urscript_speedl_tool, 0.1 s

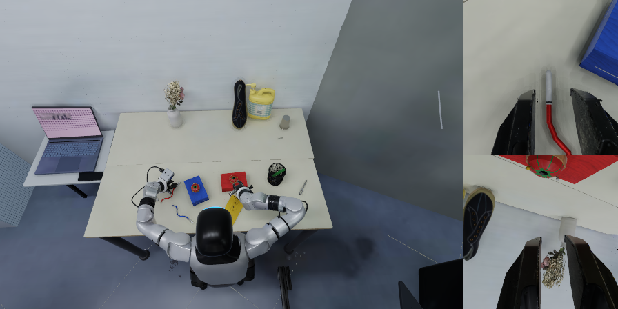R 8 1064 511, -29 56 77, -86 21 -47, 14. L -317 1165 562, 40 75 53, 80 -1 -60, 25. Camera 1213, -1 84 54, 100 1 0

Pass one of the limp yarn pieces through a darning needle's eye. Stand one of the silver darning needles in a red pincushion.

speedl(in_tool([-0.036, -0.023, -0.002, -0.11, -0.08, 0.69]), a=5) # right
rq_move(211) # right
speedl(in_tool([-0.004, 0.002, 0.000, 0.00, 0.00, 0.00]), a=5) # left
rq_move(180) # left
